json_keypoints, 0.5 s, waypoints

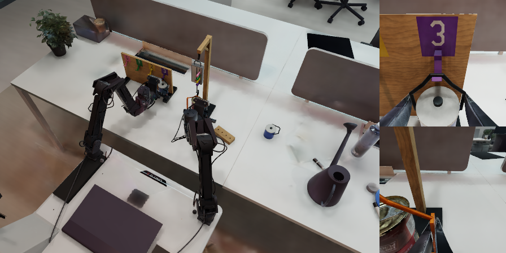R 455 -55 111, 98 6 -21, 6 -100 1, 4. L 495 231 101, 99 4 -11, 4 -100 0, 65. Camera -399 -448 1189, 53 30 -80, 49 -87 0
{"right": {"points": [338.0, -62.2, 135.8, 454.5, -43.5, 111.0, 455.9, -67.3, 111.3]}, "left": {"points": [375.8, 225.8, 114.1, 496.7, 188.2, 101.4, 493.4, 273.0, 101.4]}}

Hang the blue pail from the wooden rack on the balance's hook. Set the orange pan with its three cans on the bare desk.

{"right": {"points": [336.7, -62.1, 199.1, 453.5, -45.4, 175.0, 454.6, -65.3, 175.2]}, "left": {"points": [370.4, 225.9, 137.0, 490.7, 209.4, 125.2, 488.8, 252.7, 125.2]}}
